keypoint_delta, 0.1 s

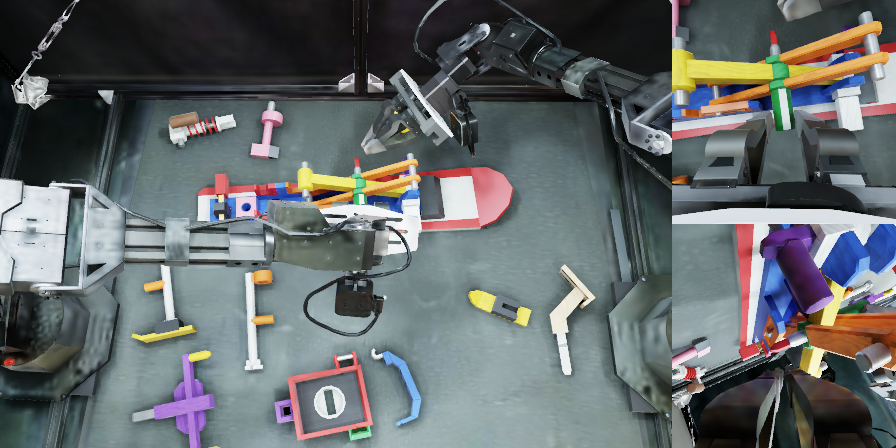R 23 745 399, -73 50 -47, 25 -44 -86, 0. L 7 760 298, 2 87 49, 100 1 -6, 19. Camera 849, -4 94 35, 100 4 0

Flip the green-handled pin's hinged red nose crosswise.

R493506494500499498500499498 L500500500488500501512500499
